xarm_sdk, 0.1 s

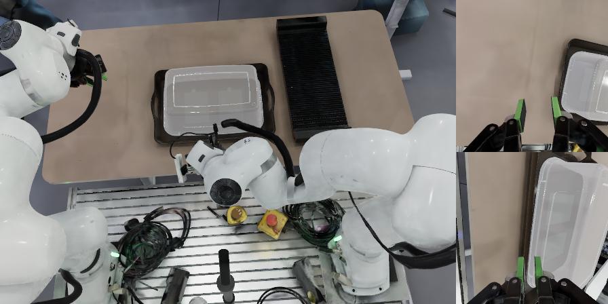R 275 11 230, 67 7 -74, 73 14 67, 17. L 456 335 356, 31 -23 -92, 26 -91 31, 39. Camera -239 -13 1327, 41 -1 -91, -7 -100 -2
right.set_servo_cartesian([274.8, 10.5, 230.2, 137.8, 2.5, 98.8])
right.set_gripper_position(160)
left.set_servo_cartesian([456.4, 335.4, 356.1, 161.3, -12.7, 20.1])
left.set_gripper_position(381)

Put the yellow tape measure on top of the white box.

right.set_servo_cartesian([217.0, -13.2, 225.4, 148.8, 4.1, 104.5])
right.set_gripper_position(562)
left.set_servo_cartesian([456.4, 335.5, 356.1, 161.4, -12.7, 20.1])
left.set_gripper_position(390)
